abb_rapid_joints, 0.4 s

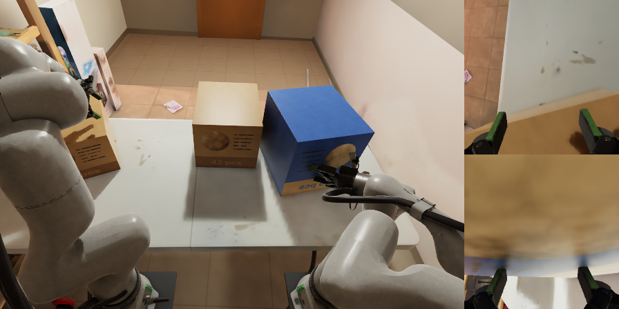R joints 48 -77 -113 -161 -24 160 -23, 420 -342 142, 58 74 -34, 12 -50 -86, 91. L joints 31 16 -4 -103 -36 123 135, 629 524 273, 35 -39 -85, -94 -15 -32, 90. Camera -230 22 919, 69 -4 -72, -1 -100 5
T_ROB_R: MoveAbsJ [48.3,-77.5,-112.6,-161.0,-23.7,159.6,-22.6], vmax, fine, tool0;
T_ROB_R: g_MoveTo 90.8;
T_ROB_L: MoveAbsJ [31.3,16.5,-3.7,-103.5,-35.9,122.7,134.7], vmax, fine, tool0;
T_ROB_L: g_MoveTo 90.5;

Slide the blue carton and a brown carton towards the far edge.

T_ROB_R: MoveAbsJ [51.6,-77.8,-111.9,-161.0,-23.6,164.1,-20.8], vmax, fine, tool0;
T_ROB_L: MoveAbsJ [33.9,16.4,-1.8,-102.3,-35.3,121.2,137.1], vmax, fine, tool0;
T_ROB_L: g_MoveTo 90.2;
